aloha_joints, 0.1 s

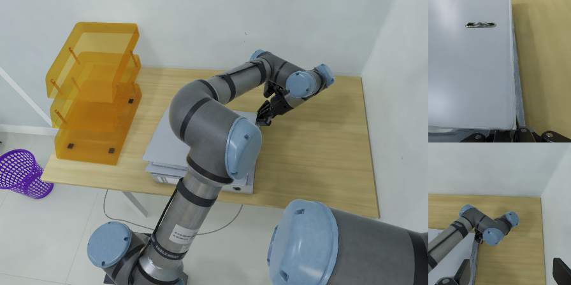R joints 77 -102 47 -61 -83 -13, 370 -224 708, 45 2 -89, 2 -100 -2, 88. L joints -124 -140 -64 -104 120 234, 514 -37 38, -16 72 -68, 96 -5 -27, 4. Camera -137 -51 979, 50 14 -85, 11 -99 -9
[-2.167, -2.437, -1.119, -1.820, 2.101, 4.091, 0.05, 1.336, -1.781, 0.821, -1.061, -1.447, -0.218, 1.00]

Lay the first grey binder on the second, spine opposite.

[-2.170, -2.448, -1.095, -1.843, 2.098, 4.066, 0.00, 1.336, -1.781, 0.821, -1.061, -1.447, -0.218, 1.00]
